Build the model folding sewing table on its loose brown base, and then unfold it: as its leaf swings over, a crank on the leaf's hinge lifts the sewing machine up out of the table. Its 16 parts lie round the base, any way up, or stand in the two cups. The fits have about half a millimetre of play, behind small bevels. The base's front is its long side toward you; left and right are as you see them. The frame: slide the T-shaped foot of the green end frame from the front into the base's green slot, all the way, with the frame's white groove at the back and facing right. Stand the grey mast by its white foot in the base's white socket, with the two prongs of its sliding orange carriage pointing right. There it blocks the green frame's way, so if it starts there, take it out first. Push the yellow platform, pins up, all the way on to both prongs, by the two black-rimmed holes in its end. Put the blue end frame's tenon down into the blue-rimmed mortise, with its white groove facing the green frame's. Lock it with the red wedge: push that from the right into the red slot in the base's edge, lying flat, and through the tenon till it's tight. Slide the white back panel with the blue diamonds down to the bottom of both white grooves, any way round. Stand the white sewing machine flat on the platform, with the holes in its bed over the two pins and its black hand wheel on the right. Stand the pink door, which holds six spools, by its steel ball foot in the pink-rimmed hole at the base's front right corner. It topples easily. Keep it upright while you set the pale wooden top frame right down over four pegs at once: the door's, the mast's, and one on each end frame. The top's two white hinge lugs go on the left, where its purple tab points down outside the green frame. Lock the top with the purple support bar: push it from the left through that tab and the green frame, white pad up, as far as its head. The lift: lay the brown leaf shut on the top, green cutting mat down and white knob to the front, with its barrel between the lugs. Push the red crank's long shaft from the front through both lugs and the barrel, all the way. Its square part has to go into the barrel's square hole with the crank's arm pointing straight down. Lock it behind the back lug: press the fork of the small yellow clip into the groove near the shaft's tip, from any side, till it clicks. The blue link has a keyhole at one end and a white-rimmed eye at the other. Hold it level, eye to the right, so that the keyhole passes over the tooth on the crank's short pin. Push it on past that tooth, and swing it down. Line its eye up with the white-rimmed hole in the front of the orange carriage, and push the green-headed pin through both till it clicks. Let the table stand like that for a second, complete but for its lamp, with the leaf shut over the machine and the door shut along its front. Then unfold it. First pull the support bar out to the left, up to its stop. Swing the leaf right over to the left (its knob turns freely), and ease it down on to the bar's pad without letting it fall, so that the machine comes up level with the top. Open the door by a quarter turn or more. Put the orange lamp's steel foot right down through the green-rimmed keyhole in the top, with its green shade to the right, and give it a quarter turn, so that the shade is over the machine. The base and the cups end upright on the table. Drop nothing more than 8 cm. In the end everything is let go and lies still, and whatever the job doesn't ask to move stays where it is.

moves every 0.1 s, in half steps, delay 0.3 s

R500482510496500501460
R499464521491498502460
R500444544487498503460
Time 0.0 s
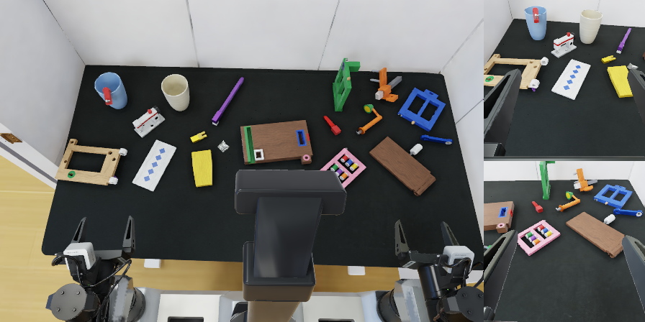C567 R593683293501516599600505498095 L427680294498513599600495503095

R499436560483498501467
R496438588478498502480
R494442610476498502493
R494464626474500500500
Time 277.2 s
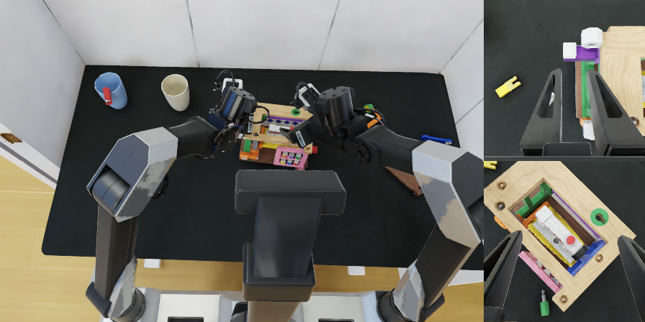C567 R540689357468577556581491558094 L493696368510570570599499487025

R638524476465508459500
R637530482460506460500
R636546490454506465500
R633556496452506469500
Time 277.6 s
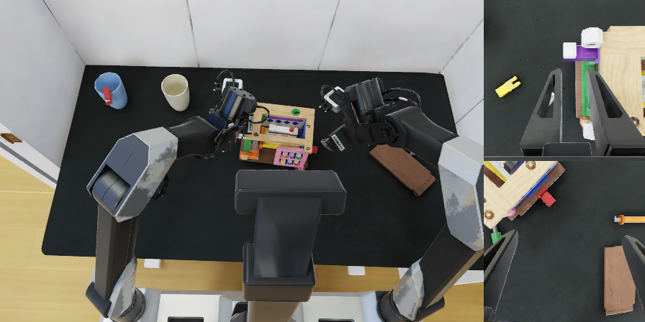C567 R564692351492591540578480559094 L493696368510570570599499487025

R629568501453506476500
R622578502452506482500
R611584500457506488500
R598586498461504493500
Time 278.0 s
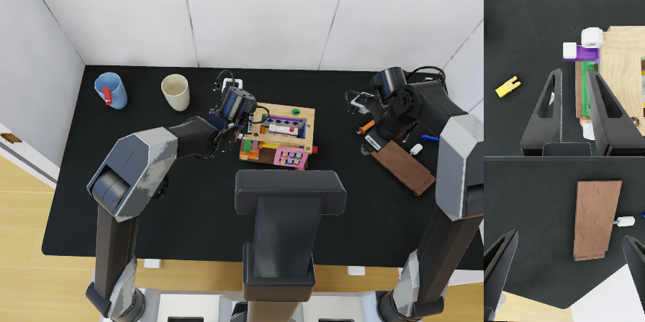C567 R590701349514598509575483564094 L493696368510570570599499487025

R579578496470504498500
R562572494479504499500
R539556491487504500500
R525542493493502501500
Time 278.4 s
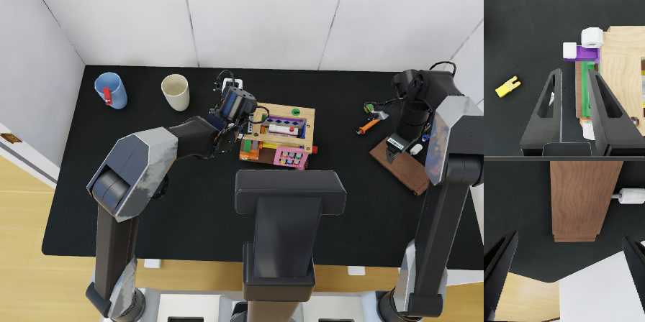C567 R609717349520596483575496566094 L493696368510570570599499487025

R513522497
R506510498
R502504499
R502504499
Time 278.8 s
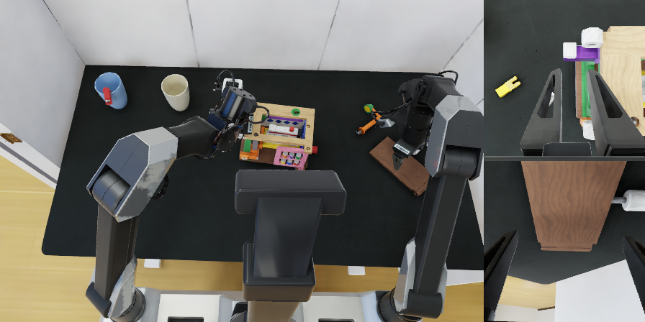C567 R615725348520595477576500565094 L493696368510570570599499487025

hold
hold
hold
hold
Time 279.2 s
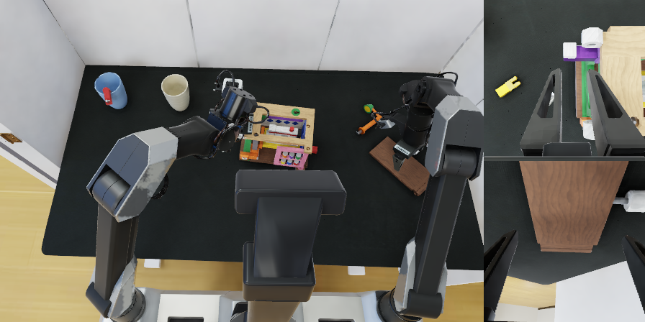C567 R615725348520595477576500565094 L493696368510570570599499487025

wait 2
R503518497
R505532496
R504530492
R504524492
R505520493
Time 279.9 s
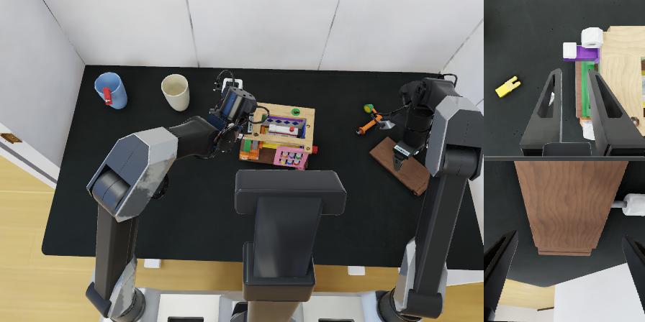C567 R616729348520595477576500565094 L493696368510570570599499487025

R503518495
R502518493
R502514496
R503512495
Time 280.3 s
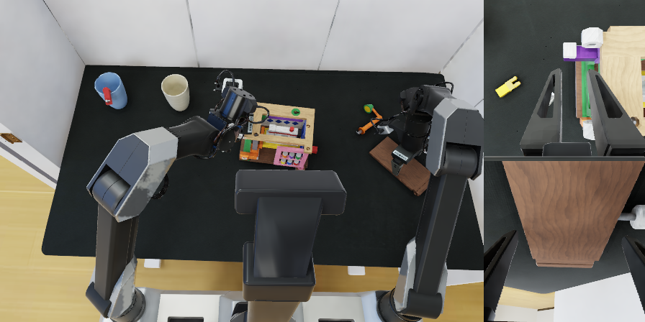C567 R616733347520595477576500565094 L493696368510570570599499487025

R505514496
R502514496
R500508497
hold
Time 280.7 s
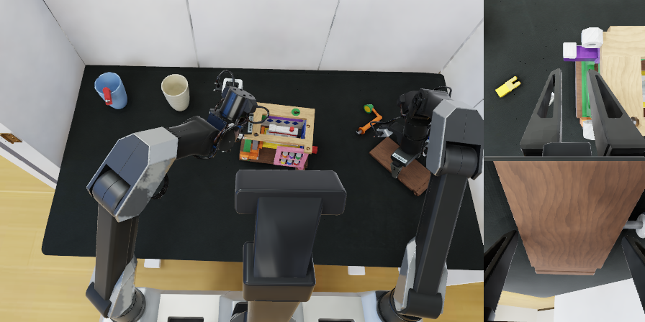C567 R617736346520595477576500565094 L493696368510570570599499487025

hold
hold
R500500500500500500460
R500500500500500500460
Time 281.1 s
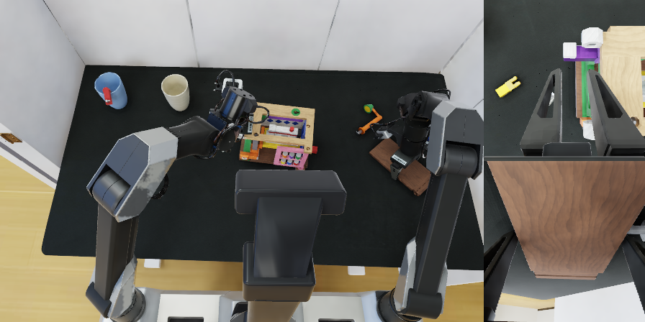C567 R617736346520595477576500565094 L493696368510570570599499487025

R500500500500500500460
R500500500500500500460
R500500500500500500460
hold
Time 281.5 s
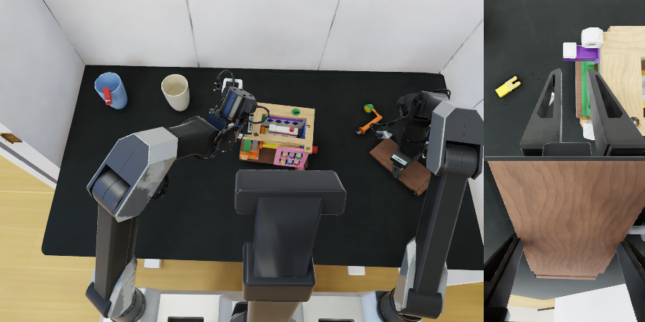C567 R617736346520595477576500565082 L493696368510570570599499487025

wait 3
R501482502 L522492492502502490500
R501464502 L543484486508504481500
R493440503503502500490 L561456471512506470500
R483424508507504502490 L567434462512508464500
R448426519518514506490 L576412444515512455500
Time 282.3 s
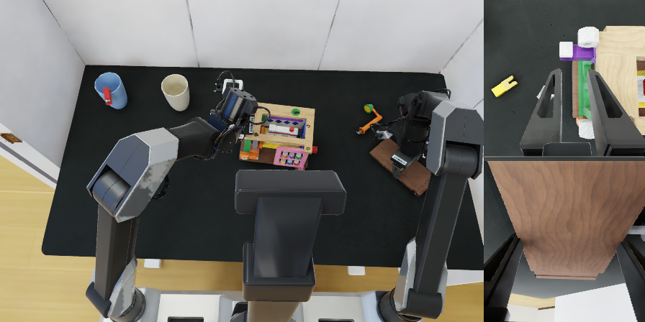C567 R617735345520595475576501565082 L496695367514568572599493487025

R417436528527522511490 L578406432517512448500
R387442529531526519490 L574430417516514446500
R379446528532530523490 L568454412513516446500
R374446519527528527490 L549488414506516454500
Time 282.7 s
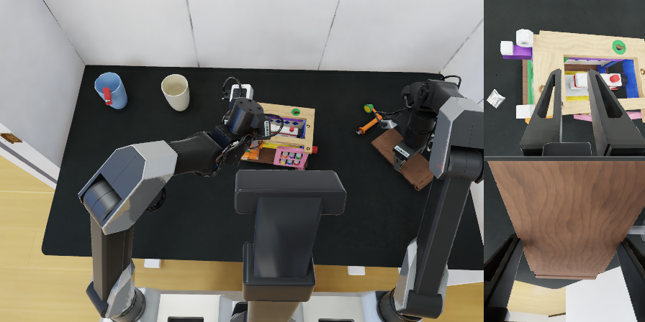C567 R606721349511598486585498553082 L513679355541550576589461478025

R375446511524528530490 L537506419504516461500
R378440501519526533490 L525514429504514466500
R380436494516524536490 L518518434503514469500
R384428483510522535490 L514522447501512476500
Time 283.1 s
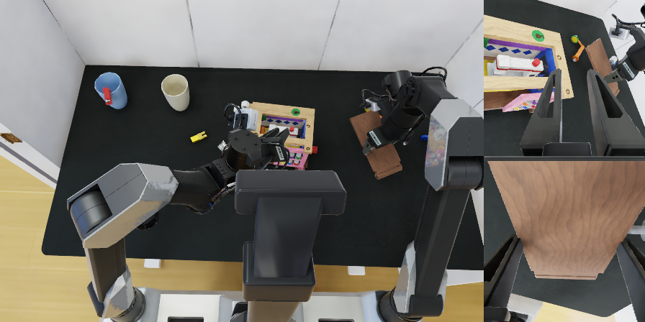C567 R584712352493600502594506534082 L522675341560531574571438468025

R386424476507520538490 L514524460501510482500
R398424469505518537490 L519518485500506487500
R410426465500514536490 L524518504499504493500
R427436464498510530490 L518510509
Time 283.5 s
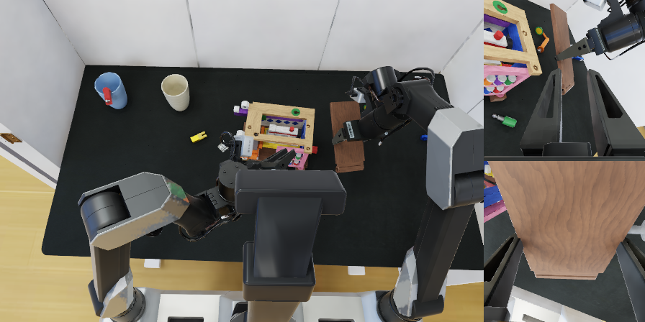C567 R561700350468594512594530516082 L525677331570516569555425462025

R441446468497508525490 L509504505
R459458474497506518490 L503498503
R469468481497502513490 L501494504
R481480489501500507490 L501496504
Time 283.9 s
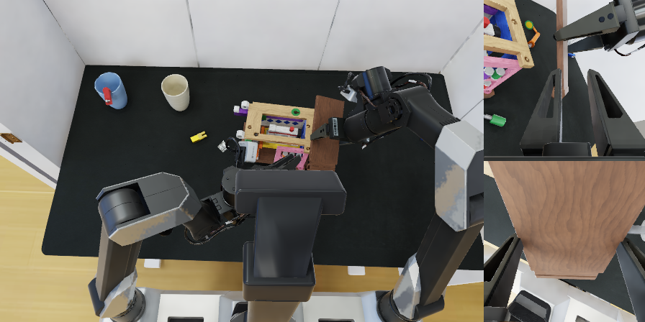C567 R545687343449585514586551505082 L528680330572515568552424461025

R491490495 L501496504
R497492500
R499494498
R499494498
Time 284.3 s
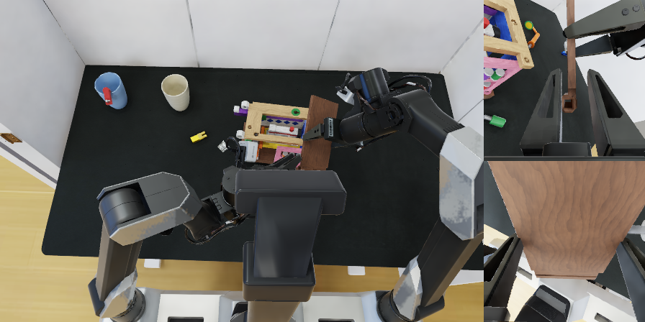C567 R542685341446583514584554505082 L528680331572514568552424461025

R497496500
hold
hold
hold
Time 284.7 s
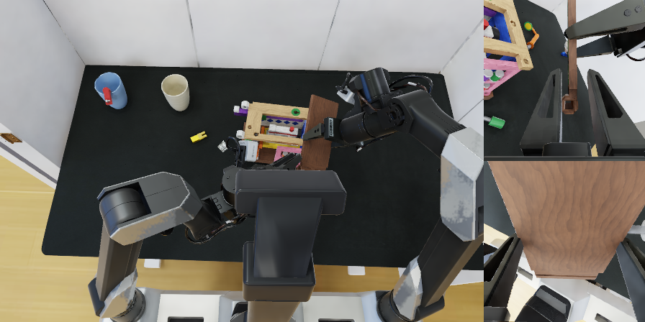C567 R542684341446583514584554505082 L528679331572514568552424461025

hold
L513502510
L524504520
L524510520
L518512516
L517510515
L514506514
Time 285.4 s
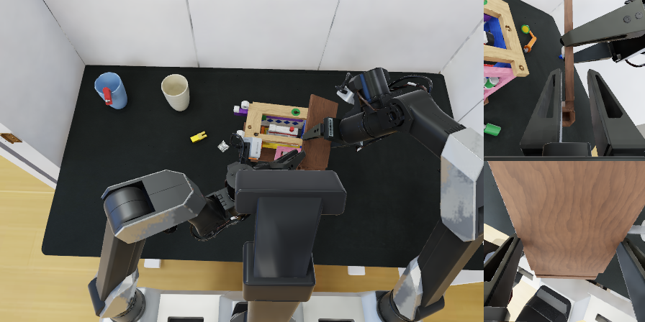C567 R542684341446583515584554505082 L531679334572513568551423461025

L512506511
L509506508
L509506508
L510506510
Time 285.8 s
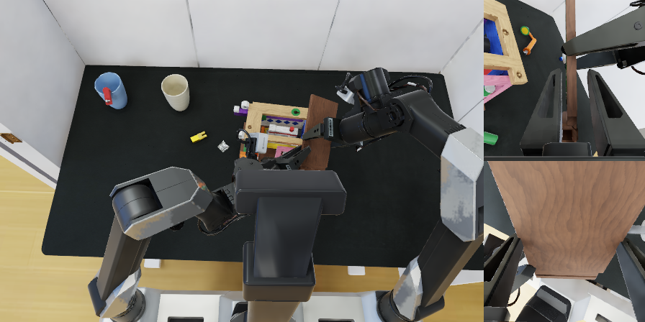C567 R542684341446583515584554505082 L534680336572513568551423461025

L510506510
L507506505
L501504502
hold
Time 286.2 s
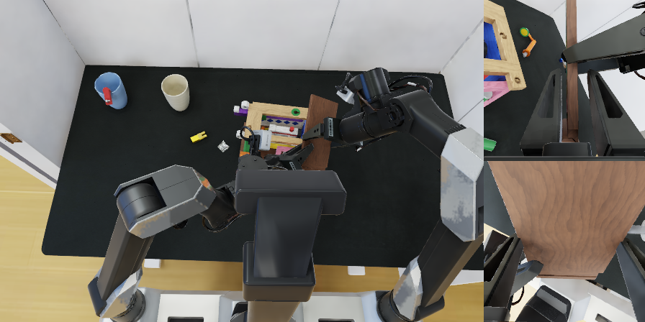C567 R542684341446583515584554505082 L536680338572513568551423461025

hold
hold
L500502500500498500475
L500502500500498500475
L502502499500500500488
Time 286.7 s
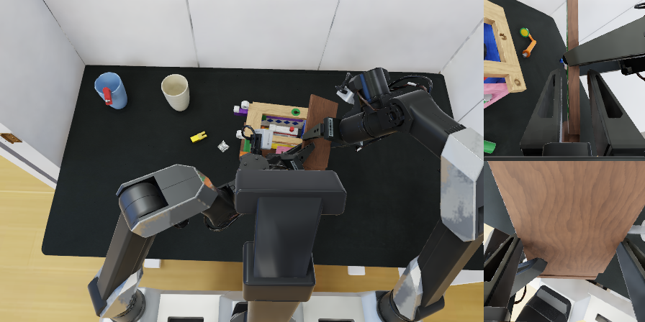C567 R542684341446583515584554505082 L536681338572514568551424461025

L502500499500500500492
L500502500500500500492
L500500500500500500492
hold
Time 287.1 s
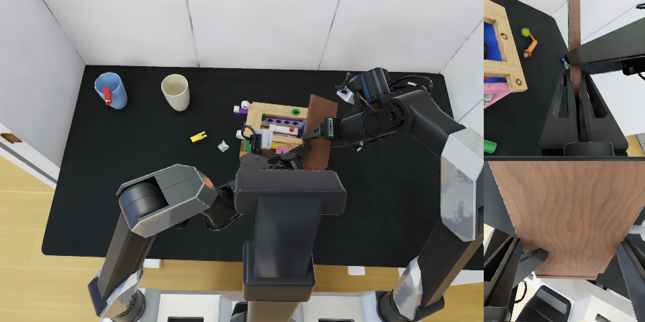C567 R542684341446583515584554505082 L536681339572514568551423461008

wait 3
R500500500500500500514
R500500500500500500514
R500500500500500500511
hold
L500494500
L500494500
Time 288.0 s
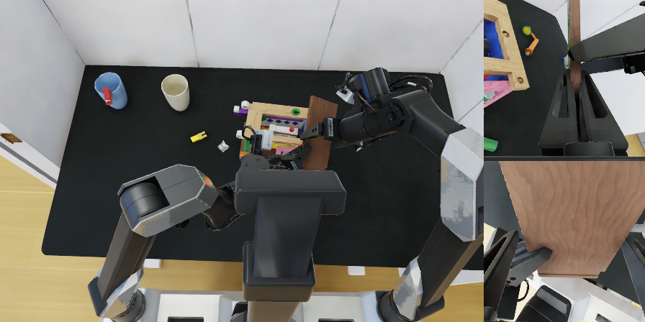C567 R541684341445583514584555505094 L536682338572515568552424462008

L498494501
R516480497 L498496501
R530460496
R533452496
R529458497
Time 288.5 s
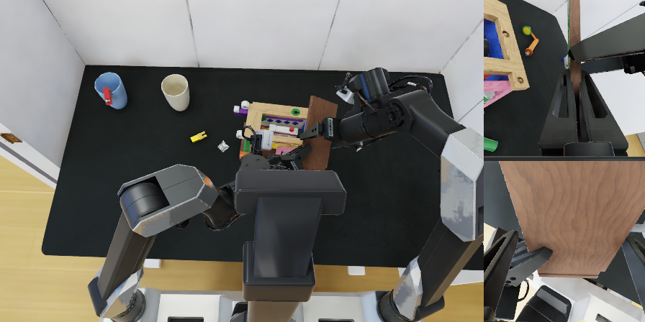C567 R542683340445583513584554505094 L536682339572514568552424461008

R516480497
R506494501
hold
hold
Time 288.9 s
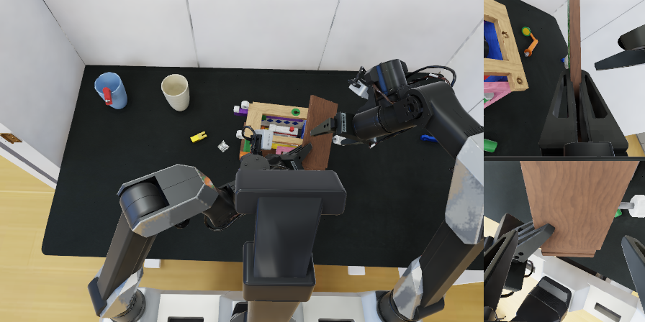C567 R547675340445582515584555505094 L536681339572514568552424461008

hold
hold
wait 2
R488502502496508508500 L501510504502506512492
R475506504493514516500 L502518509502512522492
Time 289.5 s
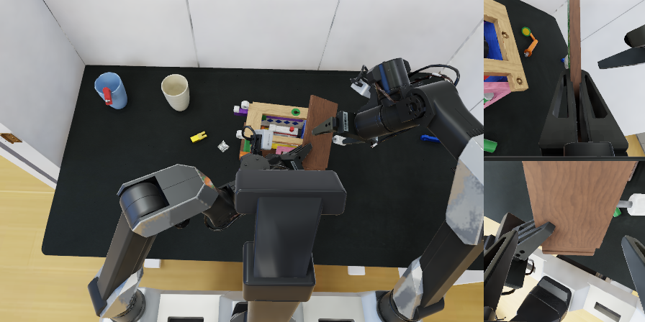C567 R546675340444582515583556504094 L537682338572515567552425461008

R461510503489518524500 L498526507500522531492
R454508501485522533500 L494528502498528535492
R451506491479522540500 L485526484490536536492
R454504481474522544500 L481522467485542535492
R465500469470520545500 L472508453481546528492
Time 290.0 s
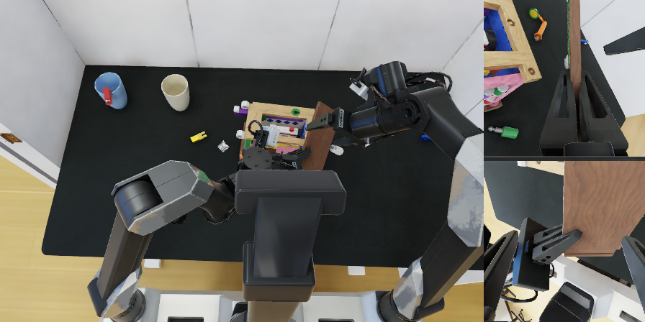C567 R539676341431570517569571485094 L536690337578534552561437451008

R475496459468516546500 L467500447480548524492
R481494451469510541500 L460492447479548519492
R484496446468504536500 L456484448479548515492
R480500457476502527500 L448476467485548507492
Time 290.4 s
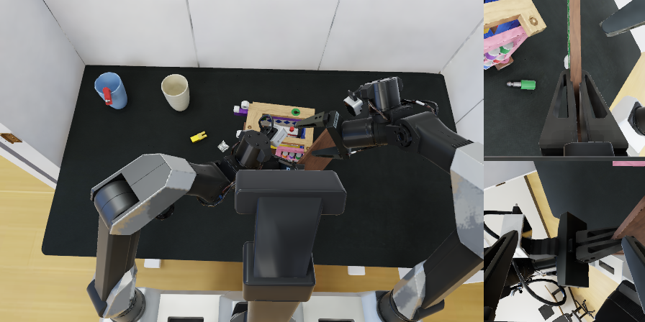C567 R531675336414549514542583462094 L532694327581555521555443439008

R475508466481500518500 L444472481487546500492
R470510478490498510500 L433470518498538494492
R468512490 L426472542504532489492
R481508495 L420476560507520487492
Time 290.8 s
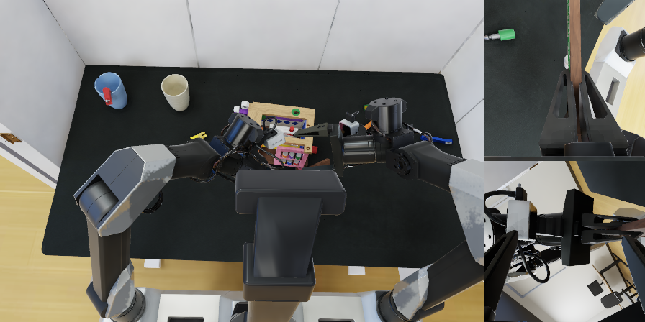C567 R528674328406533509523581445094 L522690317579560484533438429008

R492506496 L419480563509512485492
L428474548506506485492
L435468532501504486492
L456468512498502488492
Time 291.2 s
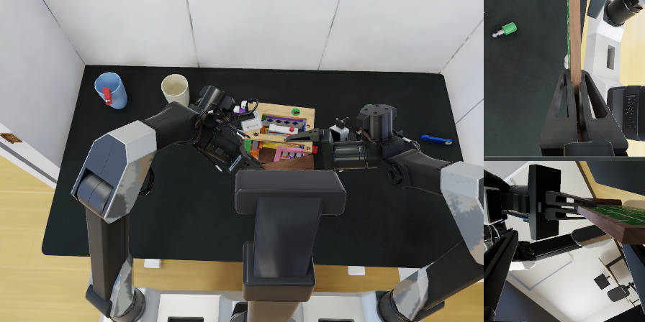C567 R524675327405531508522581445094 L507684326580553472510442419008

L471472503495500491492
L486484499496500495492
L494494499
hold
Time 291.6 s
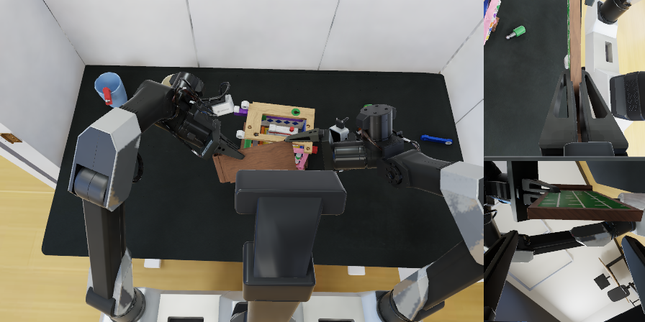C567 R524675327405531508522581445094 L497678330584546471503443418008

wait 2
R484508503
R470514504
R470516501
R476512499
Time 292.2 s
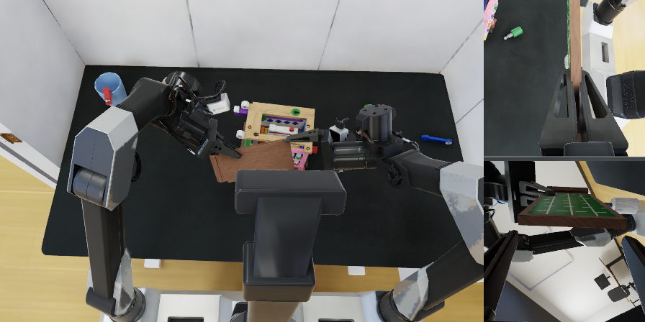C567 R523675327405531509521581445094 L497677329584545471503442418008

R480506501
R480504501
R483504501
R486502501
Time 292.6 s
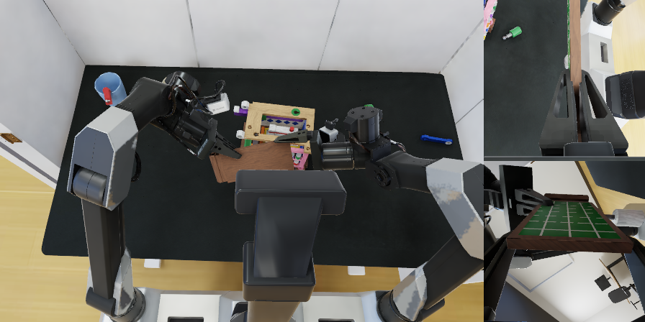C567 R518678327405531508522581445094 L497677329584545471503442419008

R488502502
R487502503
R487502503
R491500502
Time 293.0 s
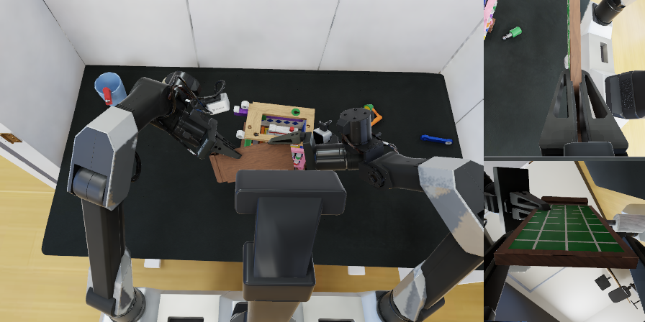C567 R514679327405531508522580445094 L497677329584545471503442419008

R497498503
R500496503
R500496503
R498496501
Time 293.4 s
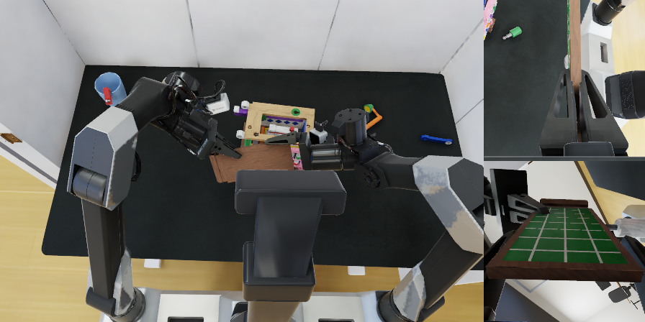C567 R513680327405531508522580445094 L497677329584545471503442419008

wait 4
R500500500501500502460
R500500500501498502460
R500500500500498500460
R502502499499500498460
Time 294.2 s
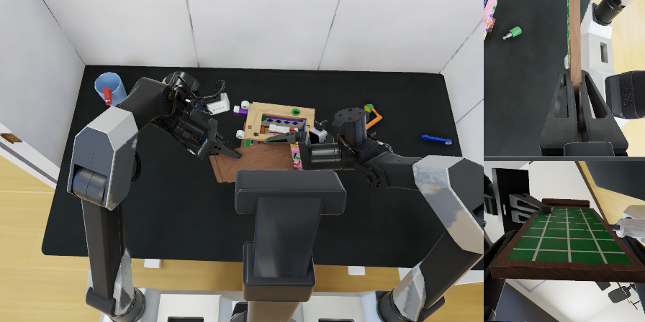C567 R513679328405531508521581445082 L497677329584545471503442419008

R502502499500500500460
hold
hold
hold
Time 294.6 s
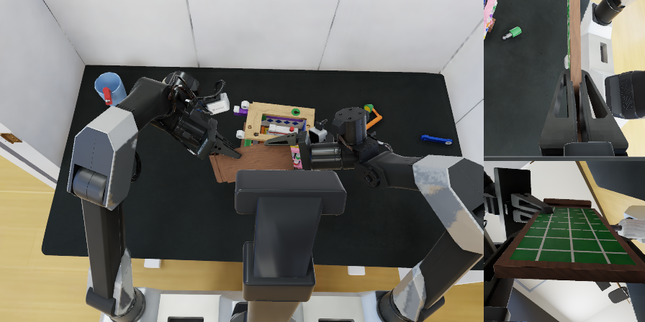C567 R513679328405531508522581445082 L497677329584545471503442419009

hold
L500500500500500500515
L500500500502500499515
L500500500500500500511
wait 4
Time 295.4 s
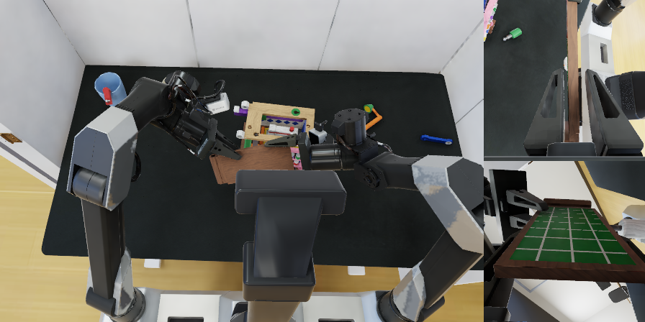C567 R513680328405531508522580445082 L497677329585545471502442419022

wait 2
L488494504
L478488508
L483492511
L485494510
L483494508
L483492511
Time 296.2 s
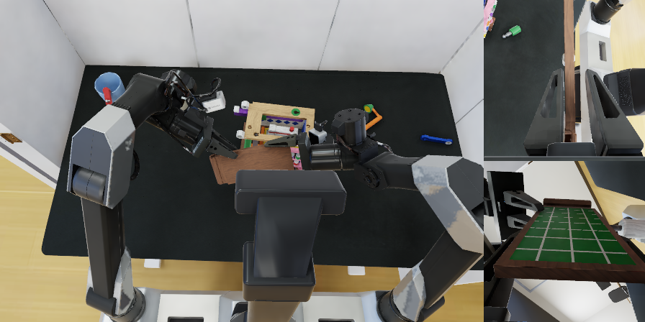C567 R513680327405531508522580445082 L494675330584545471503442419022

L486494508
L489496506
L489496506
L488494507
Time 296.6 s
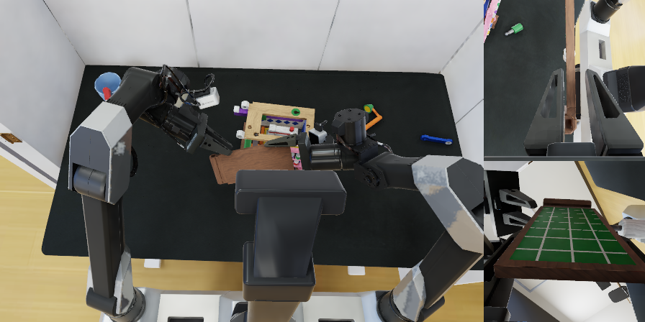C567 R513680328405531508522580445082 L491674331584545471503442419022

L488494507
L492498506
L498500504
hold
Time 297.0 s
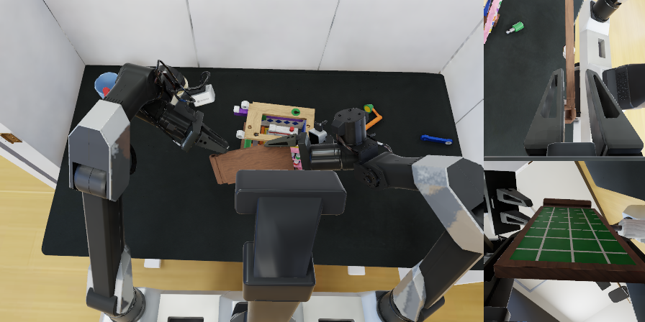C567 R513680328405531508522580445082 L489673332584545471503442419022

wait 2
R513516510490506498490
R525534521479512494490
R551562525471518490490
R568584520466522486490
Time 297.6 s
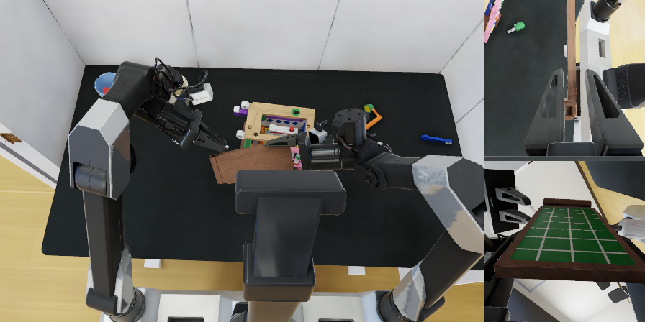C567 R514680329405531509521579442082 L488673332584545471503442419022

R591592514460526486490
R606590510457526488490
R569520537462516507490
R524450565467506526490
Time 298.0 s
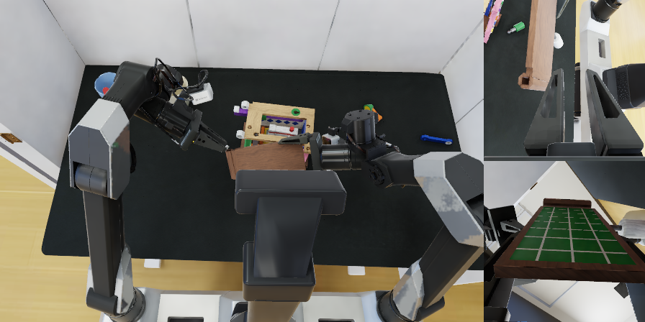C567 R528694333410540514516563424082 L488673332584545471503442419022

R478412587471502531490
R456418589465504526490
R461464583455510518490
R474506573449514507490
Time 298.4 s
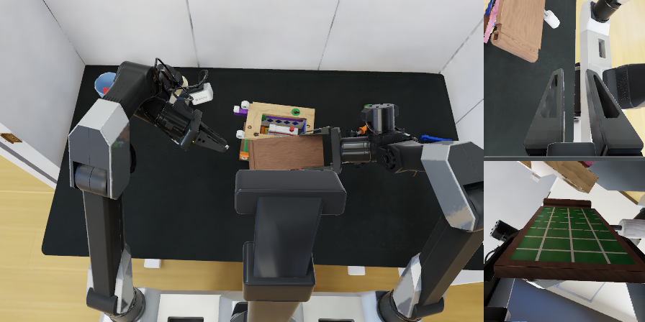C567 R532687343405530511505546411082 L488673332584545471503442419022

R492544558454518501490
R504558546462518497490
R506558526473512499490
R507552515486508499490
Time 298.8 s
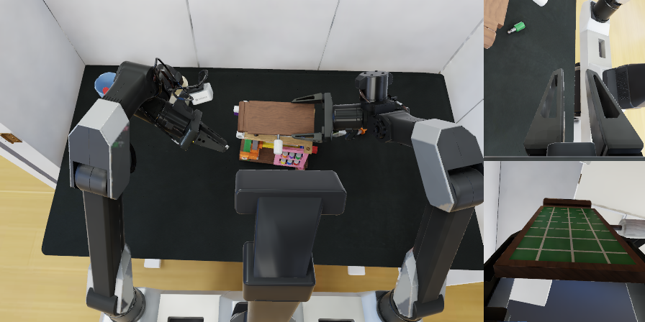C567 R527685359404526512491512401082 L488673332584545471503442419022

R505532506493504498490
R503516500493502498490
R502508499
R502504499
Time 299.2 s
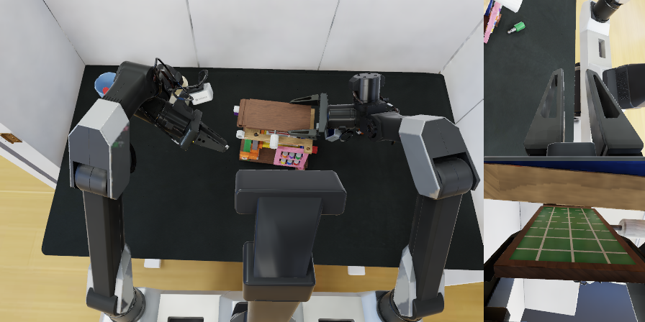C567 R528692362405527514487504401082 L488673332584545471503442419022

R502506499
R502506499
R502504499
hold
hold
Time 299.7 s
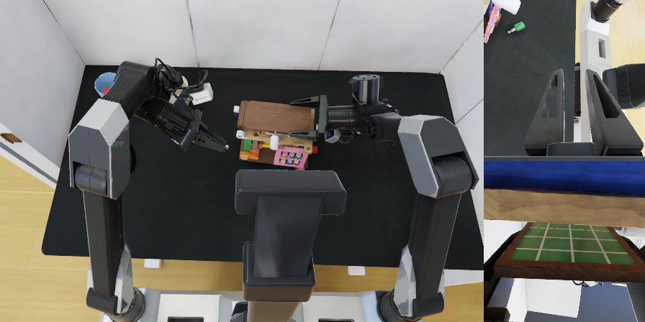C567 R528692362405528514486503401082 L488673332584545471503442419022

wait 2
L501512504511504507500
L503524510521508514500
L506534523534508519500
L510540531542510523500
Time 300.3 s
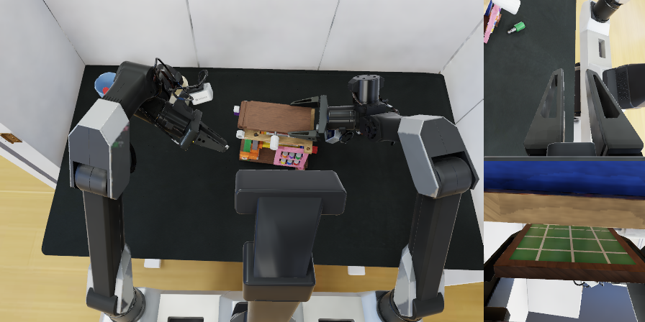C567 R528692362405528514486502401082 L488674333583547471503444418022

L508538545551508528500
L510534556556506532500
L513518564555502527500
L513508564553500524500
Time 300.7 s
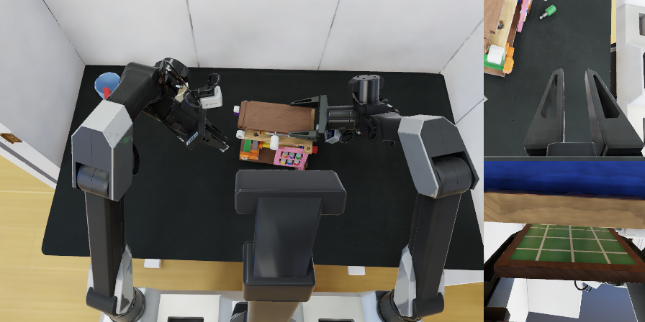C567 R528692362405528514486502401082 L489683342569571488507476403022

L511498558546498519500
L511492548538496515500
L508490535529496510500
L507490525521498506500
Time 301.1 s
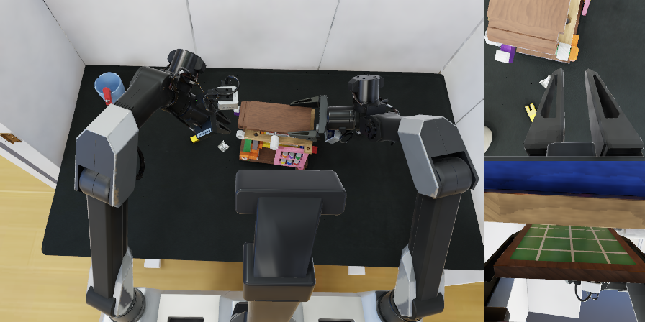C567 R528692362405528514486502401082 L490685356556581517510513401022

L503494510509500505500
L503498500
hold
hold
